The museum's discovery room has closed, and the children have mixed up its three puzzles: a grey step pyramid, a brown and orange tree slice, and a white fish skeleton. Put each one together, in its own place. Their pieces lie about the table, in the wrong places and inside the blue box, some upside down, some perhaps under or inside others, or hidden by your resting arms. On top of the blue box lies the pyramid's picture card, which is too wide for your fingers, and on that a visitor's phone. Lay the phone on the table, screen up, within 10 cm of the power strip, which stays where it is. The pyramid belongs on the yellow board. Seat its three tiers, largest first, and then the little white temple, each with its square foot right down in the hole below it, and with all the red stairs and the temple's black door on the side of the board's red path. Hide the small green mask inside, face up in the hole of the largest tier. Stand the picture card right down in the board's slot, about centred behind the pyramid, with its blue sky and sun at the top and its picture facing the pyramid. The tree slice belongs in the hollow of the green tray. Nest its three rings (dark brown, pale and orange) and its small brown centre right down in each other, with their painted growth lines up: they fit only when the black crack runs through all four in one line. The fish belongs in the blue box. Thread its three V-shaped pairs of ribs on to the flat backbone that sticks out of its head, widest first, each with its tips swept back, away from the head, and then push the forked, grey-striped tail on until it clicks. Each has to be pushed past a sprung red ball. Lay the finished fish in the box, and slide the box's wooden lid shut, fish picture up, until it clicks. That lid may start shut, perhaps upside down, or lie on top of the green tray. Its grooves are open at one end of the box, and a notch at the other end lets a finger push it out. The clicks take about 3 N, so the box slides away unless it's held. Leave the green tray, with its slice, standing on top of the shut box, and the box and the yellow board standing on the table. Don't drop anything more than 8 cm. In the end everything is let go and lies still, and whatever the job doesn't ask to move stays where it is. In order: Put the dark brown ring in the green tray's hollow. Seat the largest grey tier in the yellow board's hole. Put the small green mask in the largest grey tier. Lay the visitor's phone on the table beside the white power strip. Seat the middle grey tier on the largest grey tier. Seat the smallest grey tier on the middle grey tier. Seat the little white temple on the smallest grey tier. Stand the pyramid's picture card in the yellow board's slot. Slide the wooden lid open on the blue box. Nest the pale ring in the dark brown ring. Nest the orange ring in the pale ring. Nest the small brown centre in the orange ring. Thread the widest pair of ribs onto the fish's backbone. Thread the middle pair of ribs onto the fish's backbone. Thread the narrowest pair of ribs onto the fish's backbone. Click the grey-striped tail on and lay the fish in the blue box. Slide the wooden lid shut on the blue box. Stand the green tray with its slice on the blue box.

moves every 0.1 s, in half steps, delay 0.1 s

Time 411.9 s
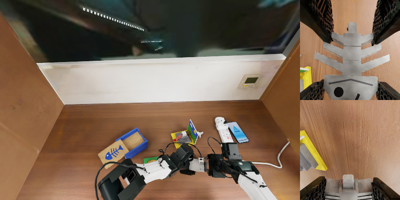C548 R567703315474588540492540409048 L555702317571566523491541409051

R500498502500500500512
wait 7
R502486506502498500500
R503474512506496502500
R512462505506496502500
